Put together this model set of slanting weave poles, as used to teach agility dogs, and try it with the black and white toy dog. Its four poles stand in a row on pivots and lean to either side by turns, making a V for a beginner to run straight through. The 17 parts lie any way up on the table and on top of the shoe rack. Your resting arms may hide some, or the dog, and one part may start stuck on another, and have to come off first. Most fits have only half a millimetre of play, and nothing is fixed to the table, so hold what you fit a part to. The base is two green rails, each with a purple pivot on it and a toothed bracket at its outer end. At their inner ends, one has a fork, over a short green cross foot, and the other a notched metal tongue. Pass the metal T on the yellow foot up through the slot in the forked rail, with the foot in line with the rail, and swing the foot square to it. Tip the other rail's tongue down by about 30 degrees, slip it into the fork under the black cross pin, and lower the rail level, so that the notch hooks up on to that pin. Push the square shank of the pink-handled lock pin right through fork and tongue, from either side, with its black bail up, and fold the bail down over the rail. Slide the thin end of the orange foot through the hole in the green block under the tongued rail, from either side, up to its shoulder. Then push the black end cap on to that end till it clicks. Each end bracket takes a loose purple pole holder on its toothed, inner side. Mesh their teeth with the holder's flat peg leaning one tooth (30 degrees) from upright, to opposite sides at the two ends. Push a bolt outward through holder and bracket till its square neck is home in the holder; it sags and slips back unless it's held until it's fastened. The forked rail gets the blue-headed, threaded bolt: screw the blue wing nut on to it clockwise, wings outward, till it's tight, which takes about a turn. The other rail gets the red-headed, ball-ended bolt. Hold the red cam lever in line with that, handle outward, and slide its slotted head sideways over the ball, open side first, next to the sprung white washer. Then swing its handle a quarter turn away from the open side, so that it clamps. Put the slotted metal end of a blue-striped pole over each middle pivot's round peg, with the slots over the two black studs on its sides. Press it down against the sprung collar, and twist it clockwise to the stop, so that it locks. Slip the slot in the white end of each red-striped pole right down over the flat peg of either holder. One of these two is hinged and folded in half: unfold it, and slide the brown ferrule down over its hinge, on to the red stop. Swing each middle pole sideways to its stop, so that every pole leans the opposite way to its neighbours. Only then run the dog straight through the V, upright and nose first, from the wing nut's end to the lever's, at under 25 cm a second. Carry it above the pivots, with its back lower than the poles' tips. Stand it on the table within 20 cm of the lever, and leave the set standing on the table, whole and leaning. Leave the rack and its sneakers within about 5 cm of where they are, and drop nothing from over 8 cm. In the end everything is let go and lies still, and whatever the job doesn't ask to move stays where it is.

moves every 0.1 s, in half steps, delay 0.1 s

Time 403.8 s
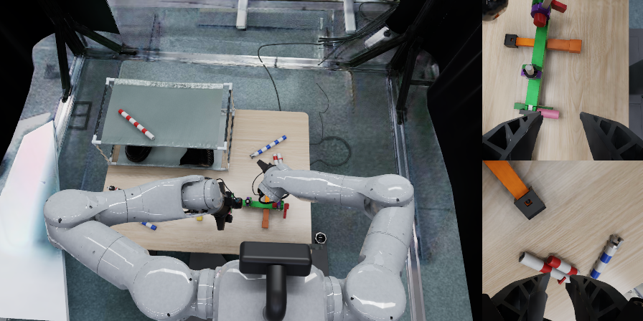C568 R526808366503589546428470563021e589719308 L489793321531595507500507400035e400700293

R478518560499522513500
R478516556499520513500e459534499
R487512534499514508500e475526498
R490512524497512507500
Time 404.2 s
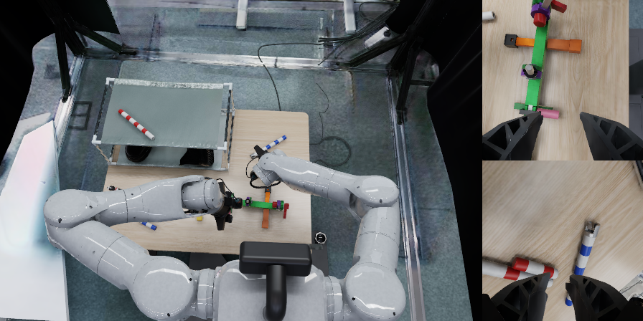C568 R522810377502589546439464571021e582723309 L489793321531595507500507400035e400700293

R489512526497512507500
R490510528499510506500
R491510520499508506500
R494508515498508505500
